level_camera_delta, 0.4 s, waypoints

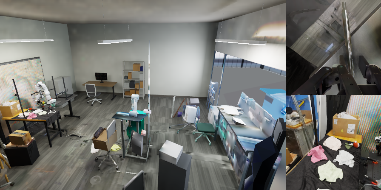R -3098 1924 4381, 0 99 11, 85 -5 52, 30. Camera 1968, 0 34 94, 100 0 0

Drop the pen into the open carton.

R500503500501500499501
